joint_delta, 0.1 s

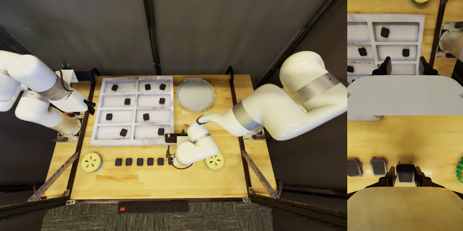R joints 26 14 -51 0 36 116, -204 -121 46, 0 0 -100, 1 -100 0, 38. L joints -3 -54 -32 1 85 -94, -15 309 276, -1 0 -100, 0 100 0, 54. Camera -284 -73 886, 37 0 -93, -1 -100 0

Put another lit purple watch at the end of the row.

R500505501499492501489 L500500500500500500501
